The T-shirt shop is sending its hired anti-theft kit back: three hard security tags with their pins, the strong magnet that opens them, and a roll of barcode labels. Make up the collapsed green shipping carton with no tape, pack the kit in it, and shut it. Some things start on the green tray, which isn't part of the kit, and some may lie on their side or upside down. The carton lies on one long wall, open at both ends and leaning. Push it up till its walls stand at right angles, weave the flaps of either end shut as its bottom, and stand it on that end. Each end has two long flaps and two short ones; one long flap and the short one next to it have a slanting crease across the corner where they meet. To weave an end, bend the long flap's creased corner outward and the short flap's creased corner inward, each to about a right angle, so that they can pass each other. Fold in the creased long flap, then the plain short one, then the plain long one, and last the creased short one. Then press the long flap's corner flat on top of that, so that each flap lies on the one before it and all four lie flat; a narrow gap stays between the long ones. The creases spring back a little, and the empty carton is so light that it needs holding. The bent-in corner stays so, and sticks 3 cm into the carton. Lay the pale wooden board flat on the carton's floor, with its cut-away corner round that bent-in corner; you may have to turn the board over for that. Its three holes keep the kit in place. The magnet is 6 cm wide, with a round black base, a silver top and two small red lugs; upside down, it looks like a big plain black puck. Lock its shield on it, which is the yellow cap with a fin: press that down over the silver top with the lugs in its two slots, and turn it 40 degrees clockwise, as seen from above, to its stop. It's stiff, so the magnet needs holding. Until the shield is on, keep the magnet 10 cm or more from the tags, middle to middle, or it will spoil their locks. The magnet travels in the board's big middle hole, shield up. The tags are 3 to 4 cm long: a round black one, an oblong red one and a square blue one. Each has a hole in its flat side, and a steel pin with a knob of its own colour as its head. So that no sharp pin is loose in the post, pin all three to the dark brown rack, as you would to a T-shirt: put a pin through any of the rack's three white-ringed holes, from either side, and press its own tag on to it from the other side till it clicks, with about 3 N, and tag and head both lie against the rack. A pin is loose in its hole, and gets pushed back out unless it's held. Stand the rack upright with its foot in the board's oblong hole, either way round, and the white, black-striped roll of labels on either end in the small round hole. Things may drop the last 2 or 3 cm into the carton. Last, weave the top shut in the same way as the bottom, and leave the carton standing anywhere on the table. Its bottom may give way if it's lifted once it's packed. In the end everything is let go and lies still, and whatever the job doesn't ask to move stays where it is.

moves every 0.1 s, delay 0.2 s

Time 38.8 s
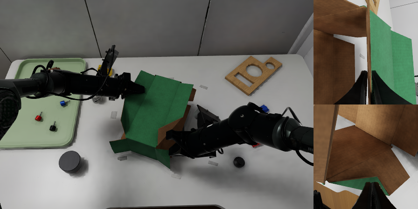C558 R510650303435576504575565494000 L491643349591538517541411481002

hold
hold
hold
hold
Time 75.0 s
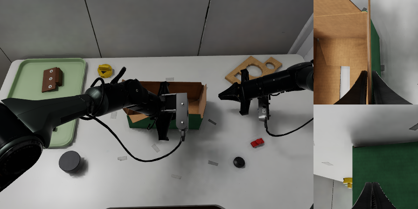C558 R547661353424564515480500402000 L518651331559578519495527404002

R490507508 L502515491495501503499
R501502508502503499500 L505515491495501502499
R505502506502502499500 L504515491496501502499
R505502504 L502515491497502503499
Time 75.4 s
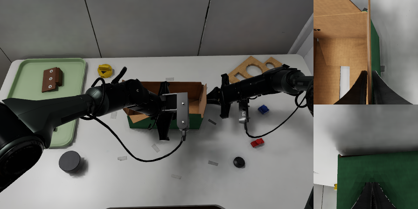C558 R539666353424564513482500402000 L518651331559578519497526404002

R505502504 L501516490497503503499
R504502503 L501516490496503503498
R504502503 L500515490497503503498
R504502503 L500516490497503503498
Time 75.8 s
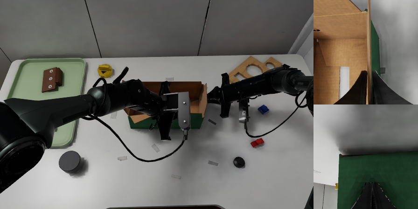C558 R539665354424564514482501402000 L519651331559578520497526403002

R504502503 L500515490497503503498
R504502503 L500516490497503503499
R503502502 L500516490497503503499
R502501502 L500515490497503503499
L500516490497503503499
L500516490496503503499
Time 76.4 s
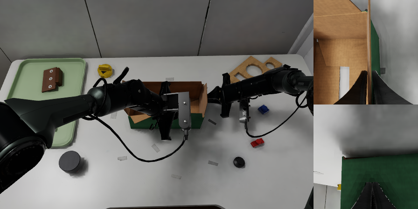C558 R540666354425564515481501402000 L519651331559578520498526404002

L500515490496503503499
L500515490497503503499
L499515490497503503499
L504515490497503503499
L507515489497504503499
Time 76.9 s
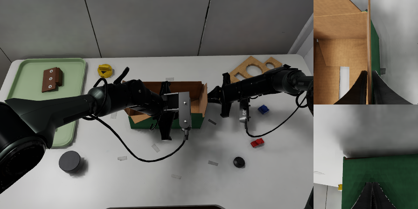C558 R540666355425564515481501402000 L519651331559578520498526403002

L509515489496503503499
L510515489496504503498
L510515488497504503498
R499500498 L510515488497504503498
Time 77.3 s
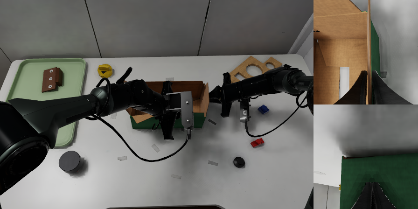C558 R541666355425564516480502402000 L521651332559578520499526403002

R498500498 L508515487497504503498
R498500498 L507515487497505503498
R498500498 L504515487497505503498
R498500498 L504515487497505503498
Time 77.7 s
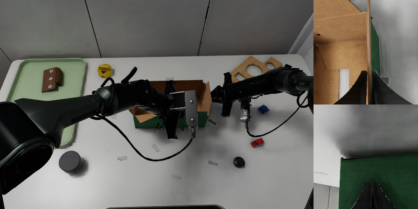C558 R541666355425564516480502402000 L523651332559578521500526403002

R498500498 L503515486497505503498
R498500498 L503515486497505503498
R498500498 L503515486497505503498
R498500498 L503515486497505503498
R498500498 L503515486497505503498
R498500498 L503515486497505503498
R498500498 L503515486497505503498
R498500499 L503515486497505503498
R498500499 L503515486497505503498
R498500499 L503515486497505503498
R498500499 L503515486497505503498
L503515486497505503498
L500500500500500500498
hold
L500502498
R502500500 L500503497
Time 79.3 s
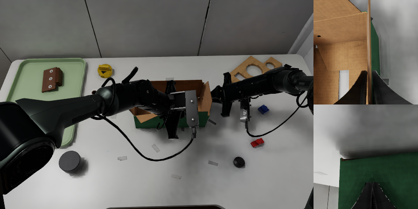C558 R540666355425564516481502402000 L523651332559578521500526403002

R503500500 L500503497
R503500500 L500503497
R503500500 L500503497
R503499501 L500503497
R503499501 L500502497
